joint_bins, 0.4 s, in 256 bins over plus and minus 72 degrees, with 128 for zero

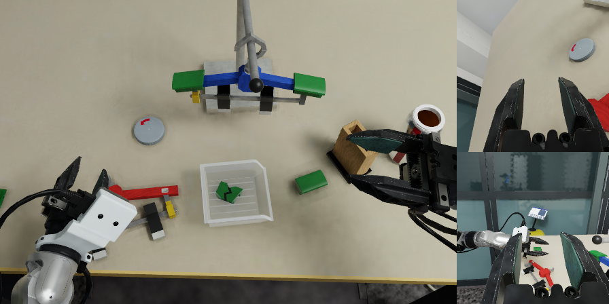R joints -30 -72 24 4 91 -4 74, 263 -124 283, 8 96 27, 100 -9 2, 37. L joints 3 42 -9 -33 1 31 0, 333 185 108, 98 -10 -17, -19 -74 -64, 34. Camera 68 -2 670, 46 0 -89, 0 -100 0

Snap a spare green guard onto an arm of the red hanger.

128 128 128 128 128 128 128 118 141 129 151 134 108 121 115 109
